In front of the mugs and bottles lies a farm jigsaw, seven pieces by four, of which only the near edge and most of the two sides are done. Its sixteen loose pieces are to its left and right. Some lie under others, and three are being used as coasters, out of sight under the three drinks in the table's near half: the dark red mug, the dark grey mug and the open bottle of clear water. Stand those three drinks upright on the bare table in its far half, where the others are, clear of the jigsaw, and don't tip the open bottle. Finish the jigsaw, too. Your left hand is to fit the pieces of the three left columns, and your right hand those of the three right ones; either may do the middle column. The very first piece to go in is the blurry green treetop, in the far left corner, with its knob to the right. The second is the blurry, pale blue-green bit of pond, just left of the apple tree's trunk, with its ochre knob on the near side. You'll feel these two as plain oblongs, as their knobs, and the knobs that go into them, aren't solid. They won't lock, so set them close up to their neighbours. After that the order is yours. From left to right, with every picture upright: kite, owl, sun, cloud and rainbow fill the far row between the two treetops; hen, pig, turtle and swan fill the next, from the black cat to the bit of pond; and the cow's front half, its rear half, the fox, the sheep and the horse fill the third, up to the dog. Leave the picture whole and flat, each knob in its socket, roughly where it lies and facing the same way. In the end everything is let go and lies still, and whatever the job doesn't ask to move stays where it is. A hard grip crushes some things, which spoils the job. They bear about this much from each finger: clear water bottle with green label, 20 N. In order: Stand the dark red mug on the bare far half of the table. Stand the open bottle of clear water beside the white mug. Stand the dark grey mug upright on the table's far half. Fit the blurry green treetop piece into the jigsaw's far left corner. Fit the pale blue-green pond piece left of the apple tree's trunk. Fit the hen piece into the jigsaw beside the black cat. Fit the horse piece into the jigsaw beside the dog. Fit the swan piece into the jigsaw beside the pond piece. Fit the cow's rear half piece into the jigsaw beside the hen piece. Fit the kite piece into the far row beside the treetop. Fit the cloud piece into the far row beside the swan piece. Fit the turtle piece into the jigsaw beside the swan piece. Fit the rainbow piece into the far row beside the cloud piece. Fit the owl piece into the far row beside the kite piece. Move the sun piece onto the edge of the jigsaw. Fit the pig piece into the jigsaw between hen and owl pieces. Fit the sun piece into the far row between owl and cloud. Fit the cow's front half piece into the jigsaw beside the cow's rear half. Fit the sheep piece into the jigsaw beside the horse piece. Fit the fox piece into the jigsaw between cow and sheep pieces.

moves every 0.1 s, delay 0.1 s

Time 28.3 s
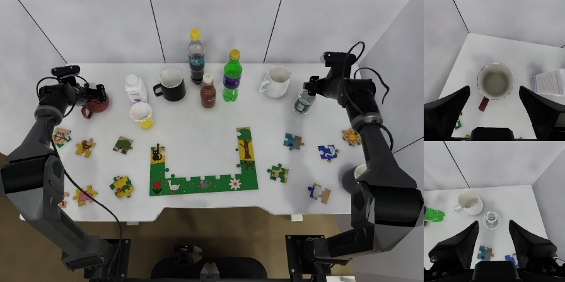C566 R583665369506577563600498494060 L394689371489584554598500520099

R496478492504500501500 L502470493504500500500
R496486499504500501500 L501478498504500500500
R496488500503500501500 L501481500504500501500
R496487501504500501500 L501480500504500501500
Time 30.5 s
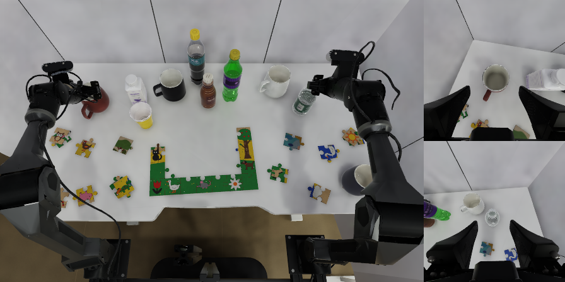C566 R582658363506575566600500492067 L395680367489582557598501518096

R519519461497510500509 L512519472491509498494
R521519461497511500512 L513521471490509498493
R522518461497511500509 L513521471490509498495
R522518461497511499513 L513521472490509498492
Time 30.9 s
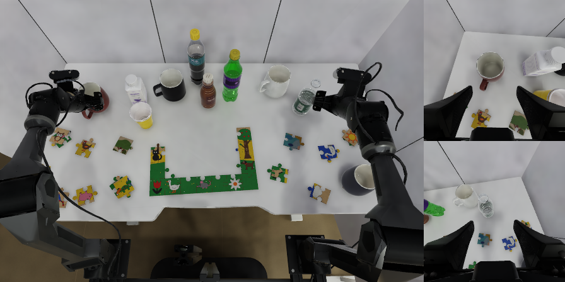C566 R587663350512577563598500481084 L399684359495587550600501507086

R522519460496511499509 L514521472491509498494
R521519460496511500512 L514522473491509498493
R521519460496510500509 L515522473490509499495
R521519460497510500500 L516523474490509499493
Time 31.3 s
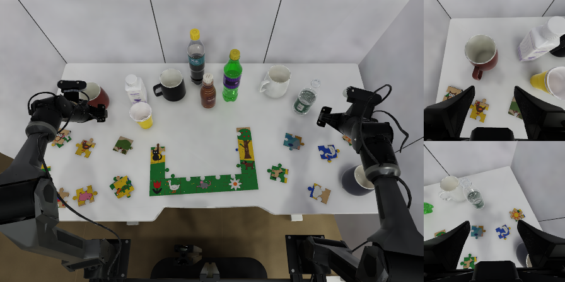C566 R594668338519578559595500469099 L402689351500590543600501498076

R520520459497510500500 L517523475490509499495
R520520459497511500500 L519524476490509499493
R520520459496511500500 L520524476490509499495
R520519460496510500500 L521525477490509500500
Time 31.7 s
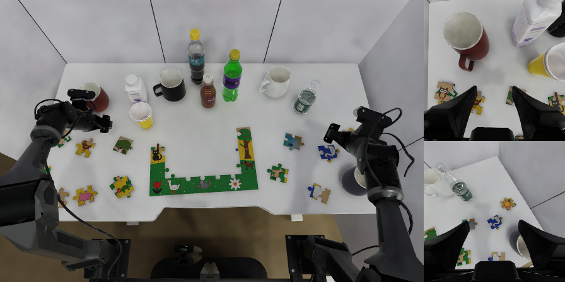C566 R600673325525579555591500458099 L407695345503594534599501488067

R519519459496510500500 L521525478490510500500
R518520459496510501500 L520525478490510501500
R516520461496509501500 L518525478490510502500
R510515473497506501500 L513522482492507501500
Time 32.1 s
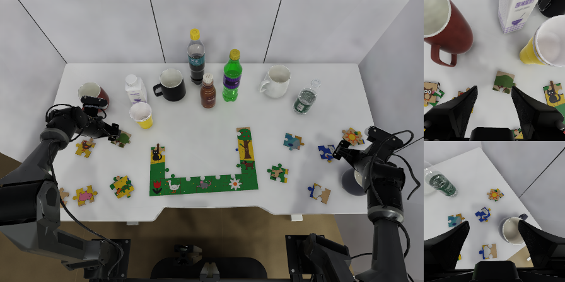C566 R606677314531581550586499449099 L413699341506596528598500480067

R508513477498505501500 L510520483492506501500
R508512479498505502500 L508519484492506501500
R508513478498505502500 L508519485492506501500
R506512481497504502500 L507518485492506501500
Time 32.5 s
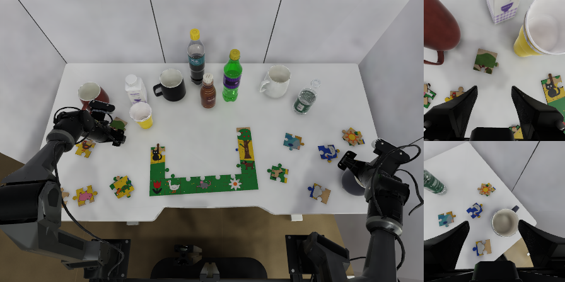C566 R609679306534581548582499443099 L416702338506597524597500474067

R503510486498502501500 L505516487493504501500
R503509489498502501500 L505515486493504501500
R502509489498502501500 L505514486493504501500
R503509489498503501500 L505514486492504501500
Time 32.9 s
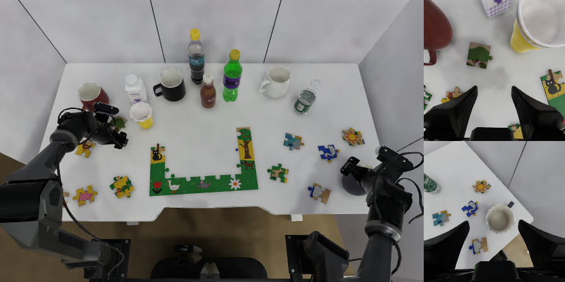C566 R611681302535582546580499440099 L417704336506598521595501470067

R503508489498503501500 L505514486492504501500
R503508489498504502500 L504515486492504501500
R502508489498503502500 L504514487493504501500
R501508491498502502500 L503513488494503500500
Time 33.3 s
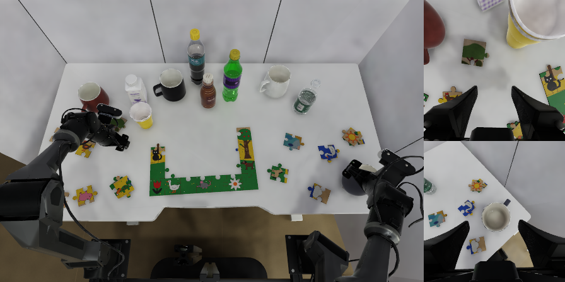C566 R613682300536582544578499437099 L418705335505598518595501467067

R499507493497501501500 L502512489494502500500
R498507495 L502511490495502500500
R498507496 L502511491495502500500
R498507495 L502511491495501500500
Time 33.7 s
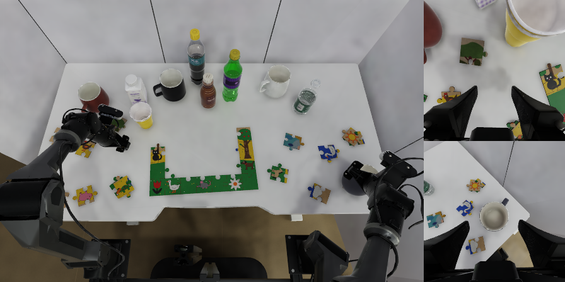C566 R613682299537582544577500436099 L419705334505598517594501466067

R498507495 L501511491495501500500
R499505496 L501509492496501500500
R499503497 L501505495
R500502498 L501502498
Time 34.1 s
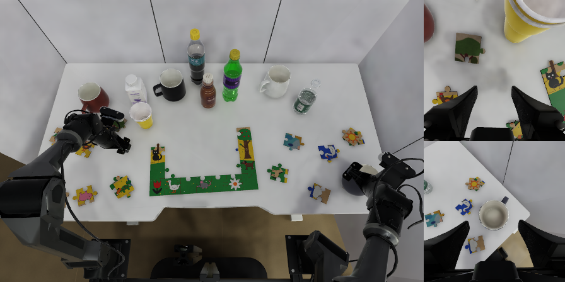C566 R613683299537583543577499436099 L419707333505599514594500466067

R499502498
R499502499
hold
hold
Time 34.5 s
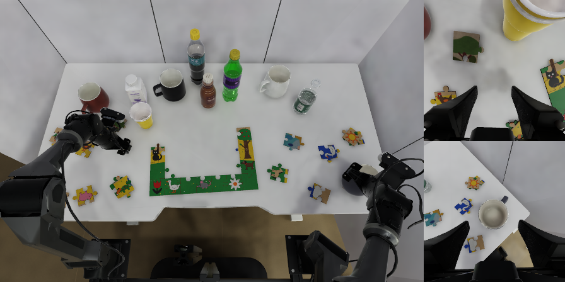C566 R613684298536583542577499436099 L419707332505599513594500465067

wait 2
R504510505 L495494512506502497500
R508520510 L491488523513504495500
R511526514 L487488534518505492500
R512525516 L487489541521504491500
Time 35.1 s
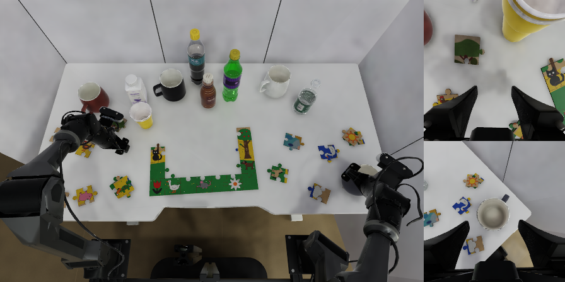C566 R614689299535584541577499436099 L417707335510598519592498460067

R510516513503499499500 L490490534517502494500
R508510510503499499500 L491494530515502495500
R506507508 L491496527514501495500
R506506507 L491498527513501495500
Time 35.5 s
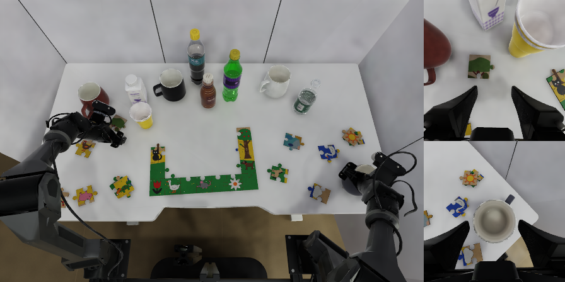C566 R615695302534584541578499437099 L415706343517593532590498456067

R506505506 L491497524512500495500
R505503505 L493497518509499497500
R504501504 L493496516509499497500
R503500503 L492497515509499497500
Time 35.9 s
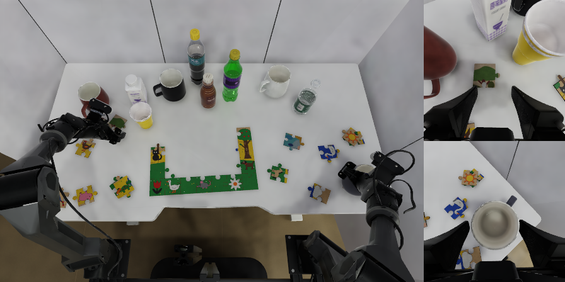C566 R616696303534584541578499438099 L414707348523589540588498453067

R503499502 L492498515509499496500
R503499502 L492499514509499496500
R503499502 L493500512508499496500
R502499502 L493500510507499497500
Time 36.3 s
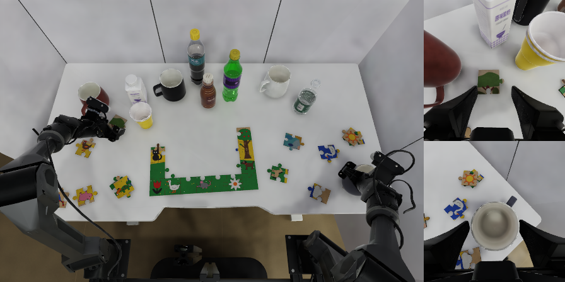C566 R616697304535584542578499438099 L413707352528584547587499451067

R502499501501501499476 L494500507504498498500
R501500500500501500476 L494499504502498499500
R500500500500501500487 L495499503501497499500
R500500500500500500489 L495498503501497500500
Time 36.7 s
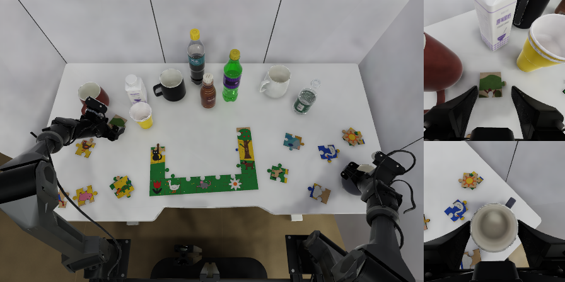C566 R617696304535583543577500437088 L412708353530581550586499449067

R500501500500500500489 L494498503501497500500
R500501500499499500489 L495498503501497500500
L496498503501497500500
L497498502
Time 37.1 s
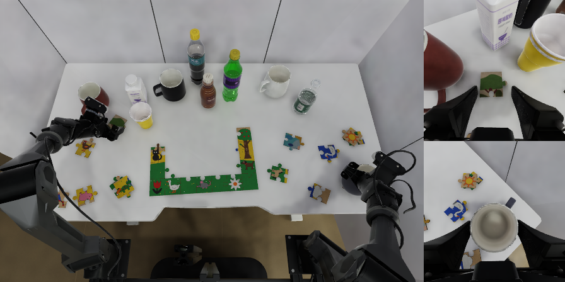C566 R617696304535583543577500436088 L412708353529581550587500450067

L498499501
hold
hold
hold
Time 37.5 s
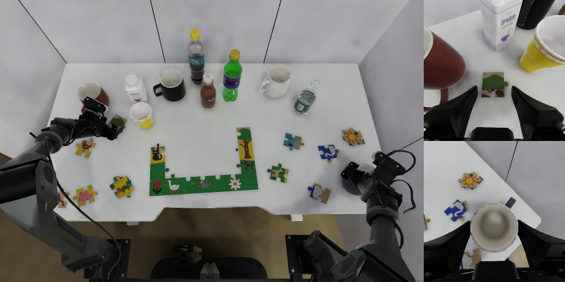C566 R617696304535583543577499437088 L411708354529581551587500451067

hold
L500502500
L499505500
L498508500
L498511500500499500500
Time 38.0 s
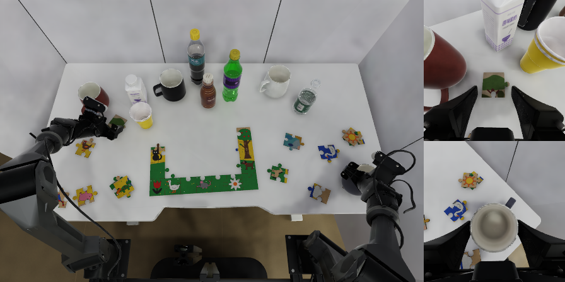C566 R617696304535583543578499437088 L411708354528581552588500453067

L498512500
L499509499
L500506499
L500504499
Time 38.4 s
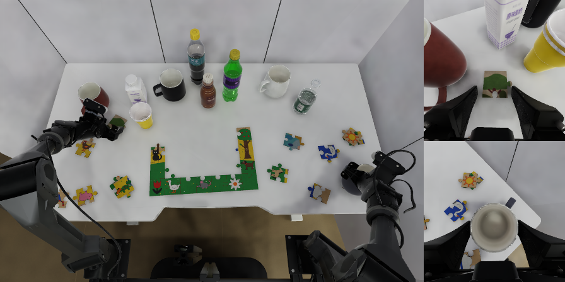C566 R617696304535583543578499437088 L410710354527581553589500454067

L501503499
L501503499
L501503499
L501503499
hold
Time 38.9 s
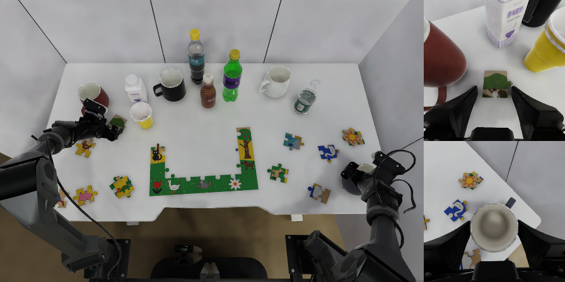C566 R617696304535583543578499437088 L410711354527581552589500454067

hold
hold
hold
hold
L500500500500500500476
